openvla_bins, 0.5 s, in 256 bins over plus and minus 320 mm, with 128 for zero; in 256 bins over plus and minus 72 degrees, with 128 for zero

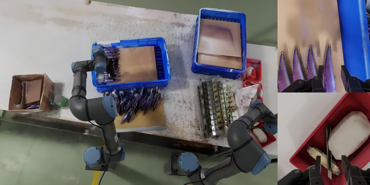R 907 244 1561, -1 38 93, -37 86 -35, 35. L -191 -117 1672, 30 55 78, 1 82 -58, 31. Camera 1629, 0 -38 -93

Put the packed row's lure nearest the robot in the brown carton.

128 128 128 128 128 128 102 131 134 136 128 128 128 91
